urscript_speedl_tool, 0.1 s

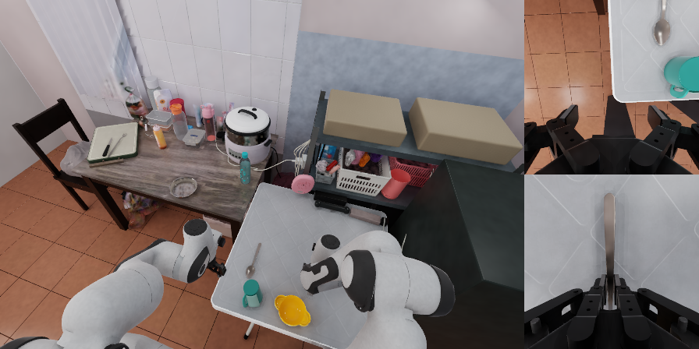R 275 1139 441, 0 100 0, 94 0 -33, 8. L -181 980 398, 0 100 0, 94 0 -35, 85. Camera 1188, 2 72 69, 100 -3 0

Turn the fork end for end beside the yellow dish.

speedl(in_tool([-0.003, 0.002, 0.065, 0.03, -0.03, -0.04]), a=5) # right
rq_move(254) # right
speedl(in_tool([0.000, 0.000, 0.000, 0.00, 0.00, 0.00]), a=5) # left
rq_move(0) # left
